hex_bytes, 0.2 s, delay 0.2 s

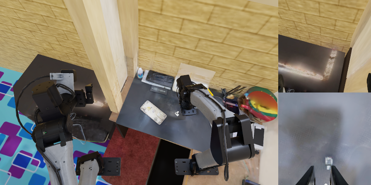R 243 835 286, 19 98 6, 6 5 -100, 20. L -237 568 287, 1 55 83, 100 -1 0, 98. Camera 868, 0 91 42, 100 1 0

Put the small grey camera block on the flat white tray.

7FA8028057FF7F87FACB0800800800800800800000
